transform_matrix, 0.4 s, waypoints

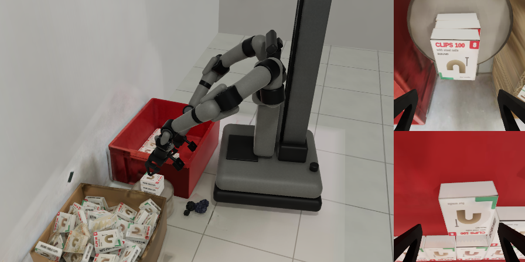R 447 -97 61, 30 -8 -95, 25 97 0, 82. L 454 280 250, 35 -9 -93, 23 97 0, 85. Camera 93 1577 1354, 11 -82 -56, -99 -13 0
right matrix: -0.921 0.251 0.299 0.447 0.238 0.968 -0.079 -0.097 -0.310 -0.002 -0.951 0.061; gripper: 0.082
left matrix: -0.907 0.229 0.354 0.454 0.213 0.973 -0.085 0.280 -0.364 -0.002 -0.931 0.250; gripper: 0.085

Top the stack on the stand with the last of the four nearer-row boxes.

right matrix: -0.921 0.245 0.302 0.447 0.233 0.969 -0.076 -0.097 -0.311 0.000 -0.950 0.061; gripper: 0.084
left matrix: -0.917 0.223 0.330 0.448 0.205 0.975 -0.088 0.281 -0.341 -0.013 -0.940 0.249; gripper: 0.086
